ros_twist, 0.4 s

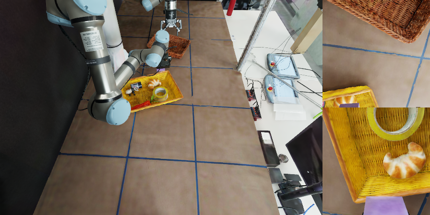R 358 -189 165, -6 31 -95, -98 -19 0, 53. L 422 2 276, 5 -32 -94, 99 13 1, 87. Camera 425 -1136 1004, -4 57 -82, 100 6 -1

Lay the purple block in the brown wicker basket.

right_twist: {linear: {x: 0.093, y: 0.163, z: 0.016}, angular: {x: 0.00, y: -0.01, z: -0.08}}
right_gripper: {position: 0.013}
left_twist: {linear: {x: 0.000, y: -0.002, z: 0.000}, angular: {x: 0.00, y: 0.00, z: 0.00}}
left_gripper: {position: 0.087}
